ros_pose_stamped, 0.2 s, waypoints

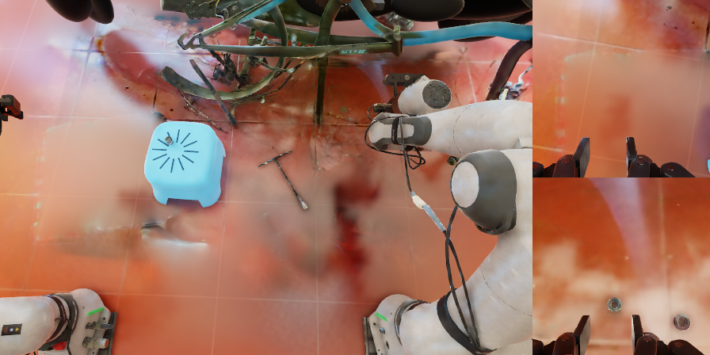R 673 -488 69, 42 -1 -91, -2 -100 1, 40. L 489 578 333, 21 3 -98, 14 -99 0, 36. Camera 85 -87 1034, 33 1 -94, 2 -100 -1
right_pose: {position: {x: 0.6728, y: -0.4877, z: 0.0687}, orientation: {x: 0.977, y: -0.008, z: 0.215, w: 0.006}}
right_gripper: {position: 0.0401}
left_pose: {position: {x: 0.4887, y: 0.5781, z: 0.3333}, orientation: {x: -0.992, y: -0.067, z: -0.107, w: 0.006}}
left_gripper: {position: 0.0361}

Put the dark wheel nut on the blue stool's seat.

right_pose: {position: {x: 0.6781, y: -0.4883, z: 0.0612}, orientation: {x: 0.976, y: -0.009, z: 0.215, w: 0.006}}
right_gripper: {position: 0.0355}
